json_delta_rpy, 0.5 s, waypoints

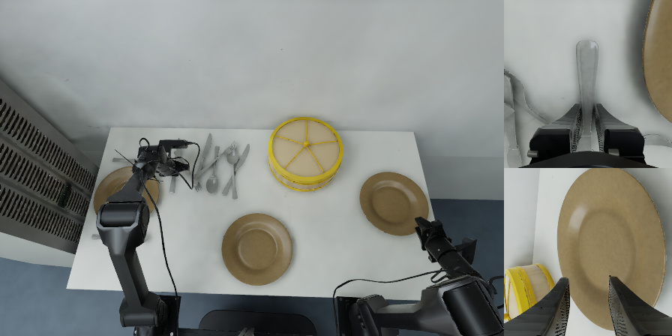R 247 -488 102, 81 10 -57, -54 -23 -81, 28. L 461 309 13, 20 0 -98, 0 100 0, 17. Camera 12 -1 990, 43 2 -90, 1 -100 -2

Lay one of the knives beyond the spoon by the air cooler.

{"right": {"position": {"x": 0.0, "y": 0.2, "z": -0.2}, "rotation": {"roll": 0.0, "pitch": 0.0, "yaw": 0.1}}, "left": {"position": {"x": -4.3, "y": -1.7, "z": 35.9}, "rotation": {"roll": 0.1, "pitch": 0.5, "yaw": -1.3}, "grip": 0.00}}
